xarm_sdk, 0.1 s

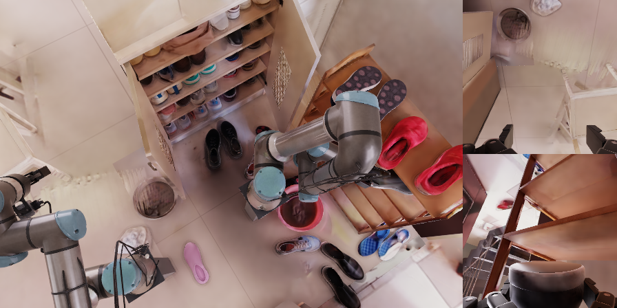R -190 -703 696, -69 -60 -40, 70 -68 -20, 80. L 379 356 986, 47 -1 -88, 2 100 0, 87. Camera -148 -45 1979, 25 -16 -95, -53 -85 0
right.set_servo_cartesian([-190.5, -703.0, 696.0, -153.9, 63.3, 69.6])
right.set_gripper_position(778)
left.set_servo_cartesian([379.3, 356.3, 985.9, 179.8, 27.9, 178.5])
left.set_gripper_position(844)

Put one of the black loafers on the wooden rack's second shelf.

right.set_servo_cartesian([-200.8, -720.0, 687.1, -156.4, 63.5, 69.8])
right.set_gripper_position(394)
